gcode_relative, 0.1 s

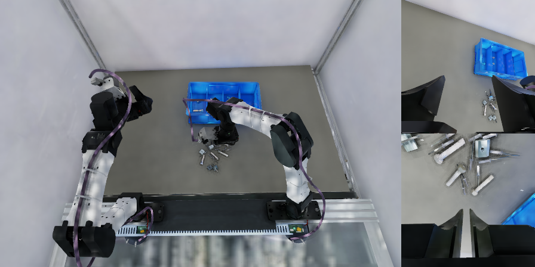R 284 -79 59, -8 7 -99, 98 21 -6, 11. L 332 267 300, 92 -14 -37, 2 -92 39, 84. Camera -149 21 952, 47 3 -88, -1 -100 -4

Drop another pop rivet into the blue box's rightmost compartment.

T1 G91 G1 X-1.3 Y0.7 Z-1.4 A-0.1 B0.1 C0.4 S11.1
